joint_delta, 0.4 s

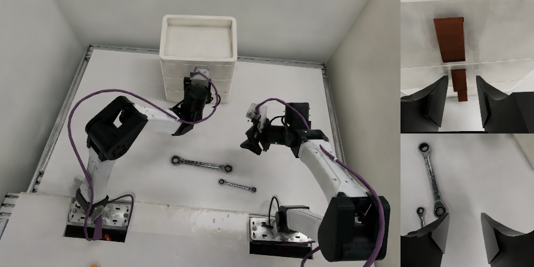R joints 4 70 42 -27 -49 -46, 263 -165 150, 29 79 -54, 94 -35 -1, 49. L joints -42 122 70 39 -41 -8, 480 15 138, 99 -1 -17, -1 -100 0, 41. Camera -123 -25 896, 46 2 -89, 8 -100 2

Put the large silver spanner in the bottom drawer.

R783543445662661585499 L530343272565544508501
